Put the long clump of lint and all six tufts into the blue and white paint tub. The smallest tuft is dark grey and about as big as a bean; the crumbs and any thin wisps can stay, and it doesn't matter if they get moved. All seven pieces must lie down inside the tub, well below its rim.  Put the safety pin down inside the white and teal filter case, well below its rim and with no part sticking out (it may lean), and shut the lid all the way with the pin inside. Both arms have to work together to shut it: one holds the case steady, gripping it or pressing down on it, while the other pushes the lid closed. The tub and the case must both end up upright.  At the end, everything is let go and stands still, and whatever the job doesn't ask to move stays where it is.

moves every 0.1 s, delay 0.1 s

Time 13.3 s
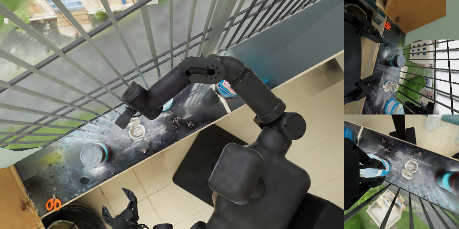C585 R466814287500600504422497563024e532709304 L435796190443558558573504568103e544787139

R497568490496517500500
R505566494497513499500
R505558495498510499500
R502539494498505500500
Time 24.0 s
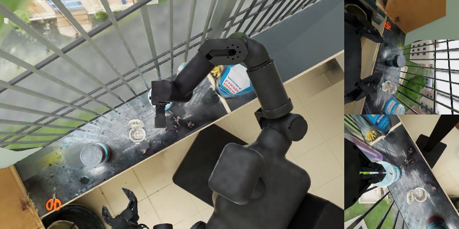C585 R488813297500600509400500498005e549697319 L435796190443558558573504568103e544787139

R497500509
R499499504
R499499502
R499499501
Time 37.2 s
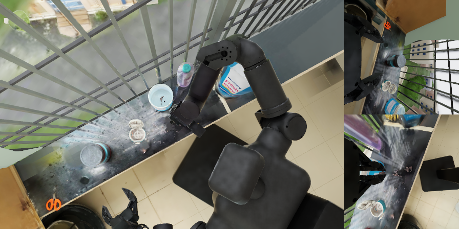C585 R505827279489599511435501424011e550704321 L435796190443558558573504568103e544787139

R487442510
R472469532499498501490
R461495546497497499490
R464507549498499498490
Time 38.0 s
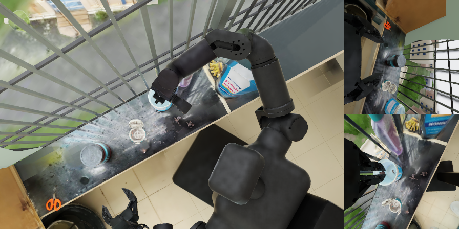C585 R488813299492599506440500420011e554697322 L435796190443558558573504568103e544787139

R499501502
hold
hold
R499512501
R499524501
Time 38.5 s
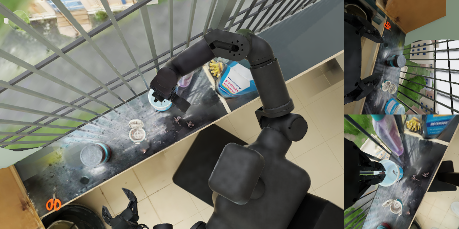C585 R487814301491599506440500420011e553699322 L435796190443558558573504568103e544787139

R500542502
R499553502
R501551502
R501544502
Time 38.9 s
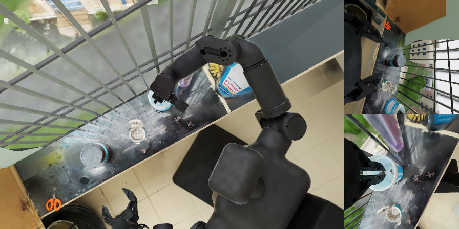C585 R486830301491599506440500420011e548707320 L435796190443558558573504568103e544787139

R500529502
R500518501
R499509501500499500514
R500505500500499500510
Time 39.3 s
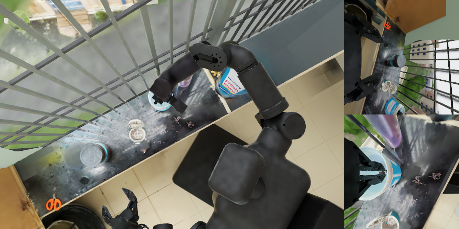C585 R486841302492599506440500420011e544714318 L435796190443558558573504568103e544787139

R500502500500500500508
hold
hold
hold
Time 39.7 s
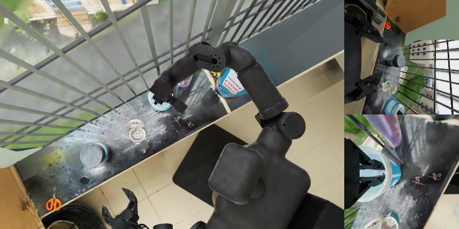C585 R486842302492599506441500419019e544715318 L435796190443558558573504568103e544787139

R499487501
R500473500500499499500
R499453501
R497440502499499500500
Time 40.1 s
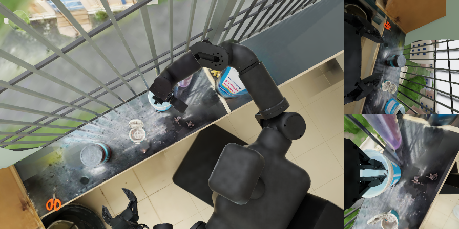C585 R487835301493600506441501419020e546711319 L435796190443558558573504568103e544787139

R505440494499499500522
R514445487499499500522
R531468472499498499517
R541487464499499499506
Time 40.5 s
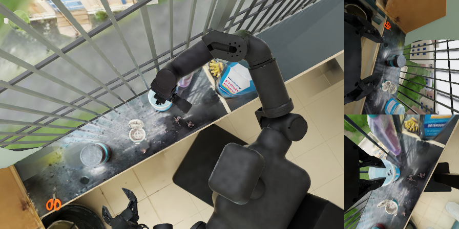C585 R492815297495600504442500418038e553698322 L435796190443558558573504568103e544787139

R549505459
R548513461499498498500
R544528465499498497500
R539541469498498498500
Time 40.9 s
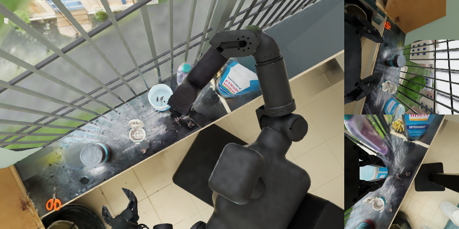C585 R509817282496600503443500418041e558697324 L435796190443558558573504568103e544787139

R538549470498498497500
R538550470498499496500
R530547476498499497500
R524544482498498497500
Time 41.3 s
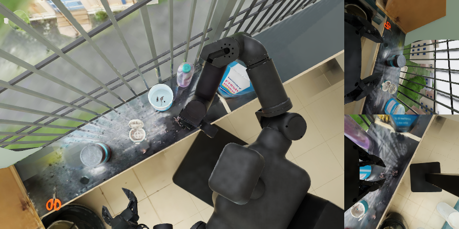C585 R521835271498600501445500417041e552708323 L435796190443558558573504568103e544787139

R514531491
R507519497
R501508500
R501503500
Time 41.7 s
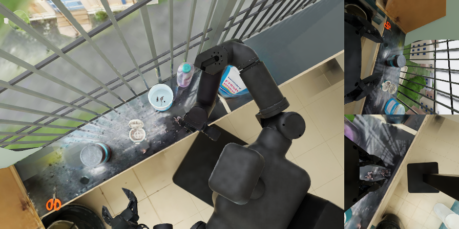C585 R526846267500600500446500416041e548717321 L435796190443558558573504568103e544787139

hold
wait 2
R499507501
R498513501
R500513501
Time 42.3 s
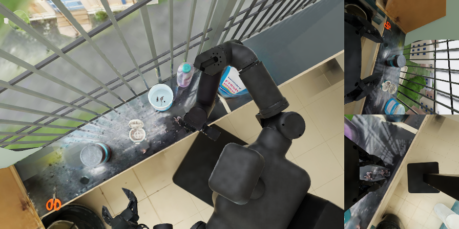C585 R526848268500600500446500416041e548719321 L435796190443558558573504568103e544787139

R501509500
R501505500
R500502500
R500501500500500500460
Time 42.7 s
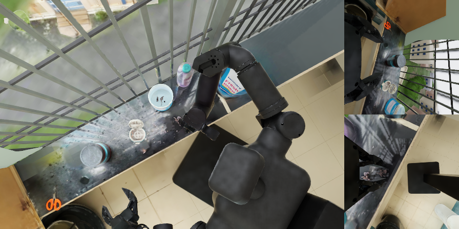C585 R526851268500600500446500416041e547721320 L435796190443558558573504568103e544787139

R500500500500500500460
R500500500500500500469
R500500500500500500478
R500500500500500500478
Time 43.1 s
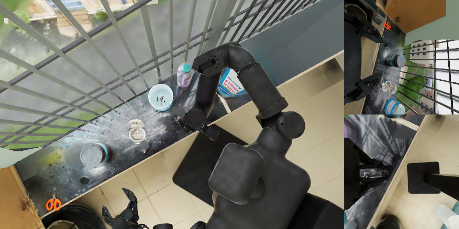C585 R526851268500600500446500416023e547721320 L435796190443558558573504568103e544787139

R500500500500500500478
R499486501
R498473502
R485457512501502501490
R475448520502504502490
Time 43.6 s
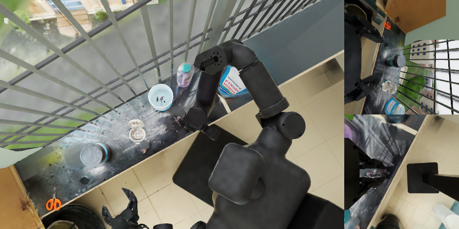C585 R526845268501600500446501416023e549716321 L435796190443558558573504568103e544787139

R466443525502505504490
R466444526502505504490
R463447529503505505490
R460450531503505505490
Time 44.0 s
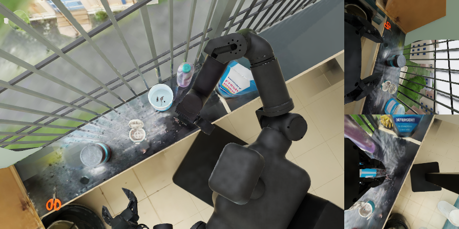C585 R515824277499600502441501420023e556702324 L435796190443558558573504568103e544787139

R454468537502505504490
R449484543502505504490
R454497540502505503490
R460502533502505502490
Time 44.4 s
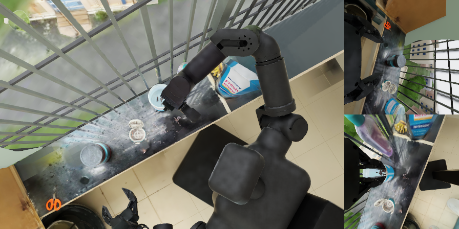C585 R497813293494600506435501424023e558696324 L435796190443558558573504568103e544787139

R474503521501503501490
R485502512
R494501505
R497500501
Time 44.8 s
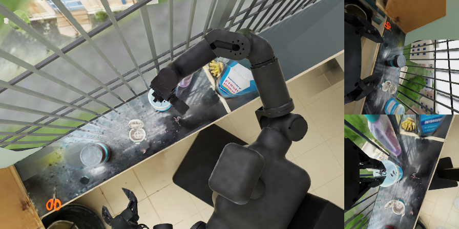C585 R488814301493599507433501426023e554698322 L435796190443558558573504568103e544787139

hold
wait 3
R499512500
R499524500
R500541500
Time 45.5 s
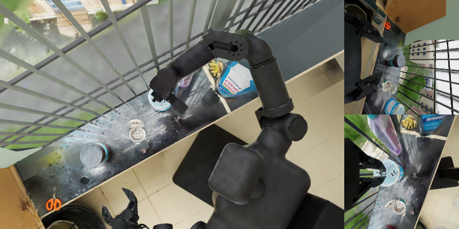C585 R487816301492599507433500426023e552700322 L435796190443558558573504568103e544787139

R501553501
R504551500
R505544500
R503529500
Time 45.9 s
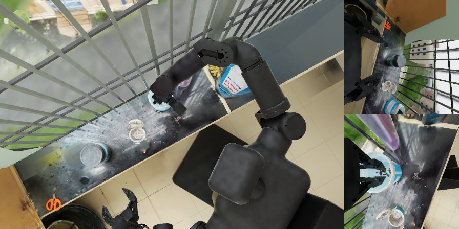C585 R486834301492599507433500426023e547710320 L435796190443558558573504568103e544787139

R503519500
R500510501500501500514
R501506501500501501510
R501502501500501501508
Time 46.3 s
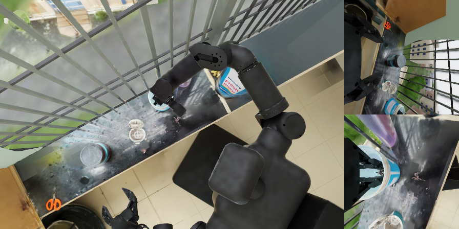C585 R487841301492599507433500426027e545715319 L435796190443558558573504568103e544787139

R502501501
R501501502
R501501502
R501500502
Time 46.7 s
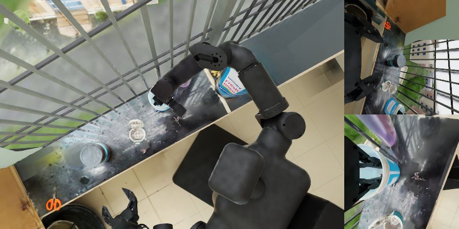C585 R487842300492599507433499426032e545715319 L435796190443558558573504568103e544787139

R501500502
hold
hold
hold
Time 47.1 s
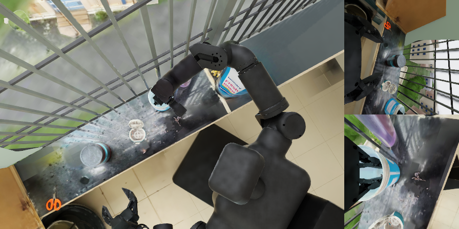C585 R487842301492599507432500426032e546714319 L435796190443558558573504568103e544787139

R500485500
R500470500500501499500
R497448501499502499500
R496434500499502500500
R504437489499503500513
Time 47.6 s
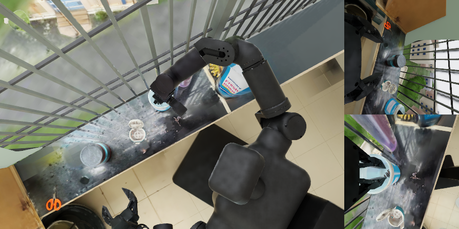C585 R488828301495600506430501428032e549707321 L435796190443558558573504568103e544787139

R516447476499503500513
R530471461499503499510
R539489451498502499500
R541513451498502498500
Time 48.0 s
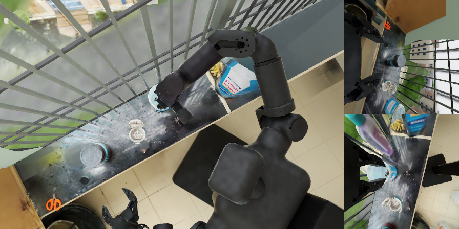C585 R497812289496600504426500433044e556697323 L435796190443558558573504568103e544787139

R536529458498503498500
R525550471498502498500
R516565484498501497500
R511564493498502497500
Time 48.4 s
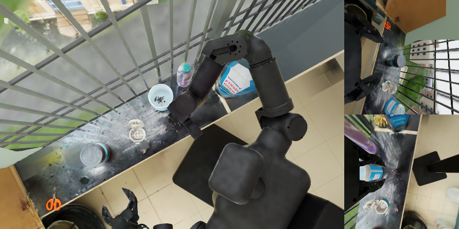C585 R507825276497600502423499436044e553703323 L435796190443558558573504568103e544787139

R509558495499502497500
R506539497
R504524497499501498500
R501511499
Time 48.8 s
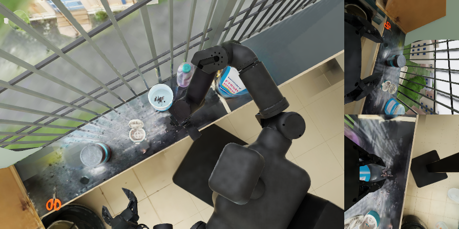C585 R510845274500600501421500438044e546716320 L435796190443558558573504568103e544787139

R501504499
R500500498
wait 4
R500507499
R499514500
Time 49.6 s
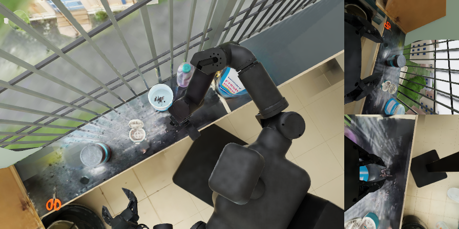C585 R510847274500600500421500439044e546718319 L435796190443558558573504568103e544787139

R500513500
R501509500
R501505500
R501503500
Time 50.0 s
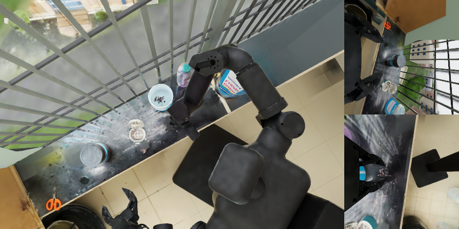C585 R510851274500600500421500439044e545721318 L435796190443558558573504568103e544787139

R500502500500499501460
R500501500500499501460
R501500500501500500466
R501500500501500500475
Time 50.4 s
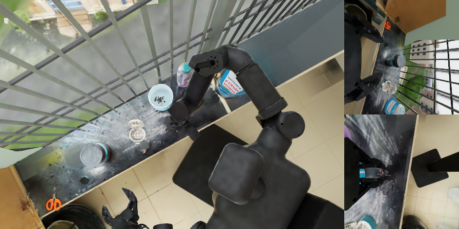C585 R509851274500600500422500438026e545722318 L435796190443558558573504568103e544787139

R501500500500500500475
R501500501500500500475
R500487501
R500474501
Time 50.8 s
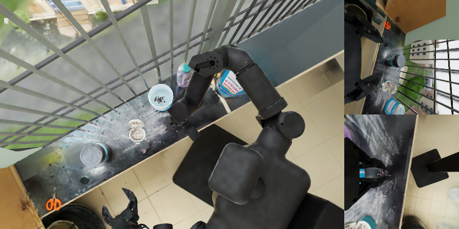C585 R510851274500600500422500438026e545720319 L435796190443558558573504568103e544787139

R495456503501506501490
R492443505502511502490
R489436506502513503490
R489435506503513503490
